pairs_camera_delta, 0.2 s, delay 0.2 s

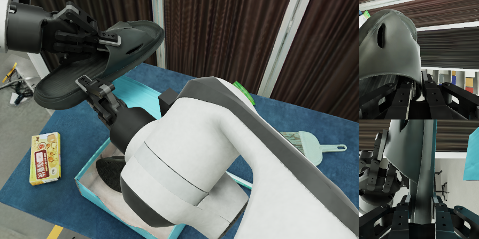R -160 -51 572, -70 -56 45, 5 59 81, 25. L -126 -136 572, 92 8 39, 38 -49 -78, 9. Camera 859, 0 -54 -84

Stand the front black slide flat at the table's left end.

R: position x=+0 y=+1 z=+2 rotation rx=-0.3 ry=+0.0 rz=+0.1 grip=+36 | L: position x=-1 y=-1 z=-1 rotation rx=+0.0 ry=+0.0 rz=-0.1 grip=-9
